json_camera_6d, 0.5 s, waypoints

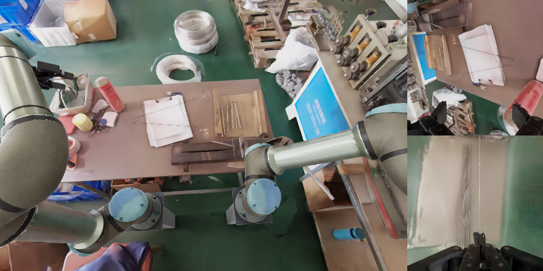R 948 232 902, -1 40 92, -99 10 -5, 1. L -507 -201 732, 65 6 76, -75 25 62, 88. Camera 935, 0 -46 -89
{"right": {"position": [0.948, 0.232, 0.902], "rotation": [0.111, 0.910, -0.400, -0.994, 0.098, -0.052], "gripper": 0.001}, "left": {"position": [-0.507, -0.201, 0.732], "rotation": [0.151, 0.967, -0.206, -0.748, 0.248, 0.616], "gripper": 0.088}}

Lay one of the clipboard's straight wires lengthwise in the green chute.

{"right": {"position": [0.961, 0.266, 0.997], "rotation": [0.102, 0.914, -0.393, -0.995, 0.090, -0.050], "gripper": 0.000}, "left": {"position": [-0.507, -0.201, 0.732], "rotation": [0.152, 0.967, -0.206, -0.747, 0.248, 0.616], "gripper": 0.088}}
